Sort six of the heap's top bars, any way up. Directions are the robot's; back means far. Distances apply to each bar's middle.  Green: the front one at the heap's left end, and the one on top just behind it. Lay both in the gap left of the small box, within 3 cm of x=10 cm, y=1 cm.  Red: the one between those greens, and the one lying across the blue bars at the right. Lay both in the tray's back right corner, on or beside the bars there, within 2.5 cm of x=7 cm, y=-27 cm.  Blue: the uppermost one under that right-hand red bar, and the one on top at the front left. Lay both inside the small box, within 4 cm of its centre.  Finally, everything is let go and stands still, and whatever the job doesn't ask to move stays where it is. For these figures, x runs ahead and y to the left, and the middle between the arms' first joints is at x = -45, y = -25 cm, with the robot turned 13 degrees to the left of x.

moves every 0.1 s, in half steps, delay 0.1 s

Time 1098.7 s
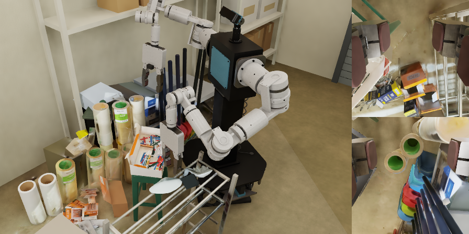C534 R461760712490599496421495561101e461665795 L493814581500600502552501415070e545736528

L501500502500584500500
L500500500500584500500
L498500496500546500500
L498500496500510500500e502510508
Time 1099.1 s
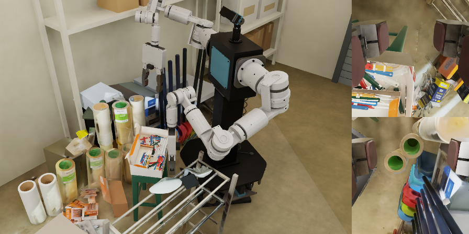C534 R461760712490599496421495561101e461665795 L494814581501600501496501400072e545734527

Le501514513
L502500504
hold
hold
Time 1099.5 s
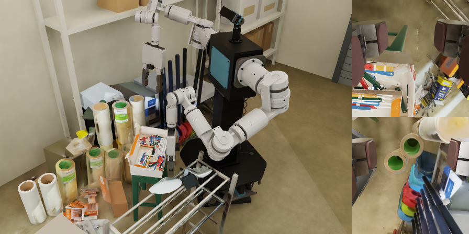C534 R461760712490599496421495561101e461665795 L493813581501600501493501400073e545735528

hold
hold
hold
hold
